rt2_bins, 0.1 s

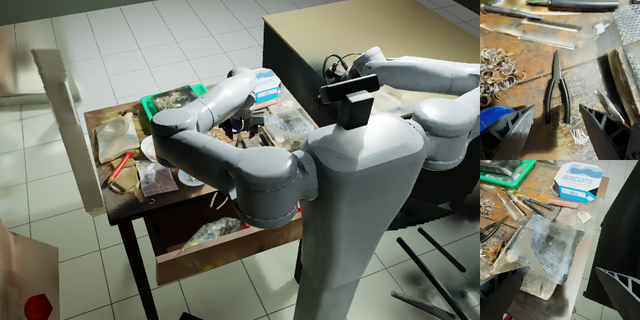R 468 -223 151, 58 21 -79, 34 -94 0, 78. L 509 34 46, 25 -8 -97, -31 -95 0, 52. Camera -481 446 984, 67 -27 -69, -38 -92 0

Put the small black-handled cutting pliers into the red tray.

0 128 128 128 128 128 128 0 130 127 123 128 128 128 86
